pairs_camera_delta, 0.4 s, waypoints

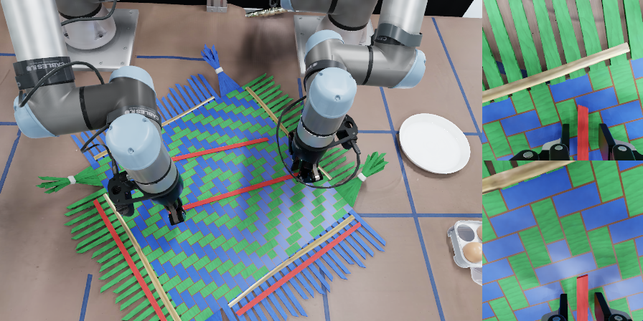R -141 106 832, 8 46 89, -32 -83 46, 27. L 139 29 898, -6 49 87, 32 83 -45, 27. Camera 802, 6 -50 -87

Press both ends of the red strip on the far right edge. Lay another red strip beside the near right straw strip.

R: position x=-1 y=+0 z=+2 rotation rx=+0.2 ry=+0.0 rz=+0.1 grip=+1 | L: position x=-1 y=+0 z=+1 grip=-1
